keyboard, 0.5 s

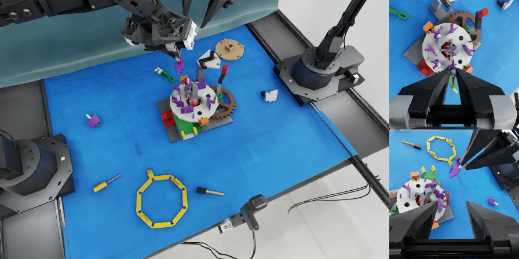R 10 349 488, -28 53 -80, -92 -39 6, 38. L -36 370 391, 37 89 27, 89 -27 -36, 7. Camera 646, 2 89 46, 100 -2 0

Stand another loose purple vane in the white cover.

R> d35 r3 w10 i8 e8 l6 L> d39 f41 s19 i7 e6 j7 x7
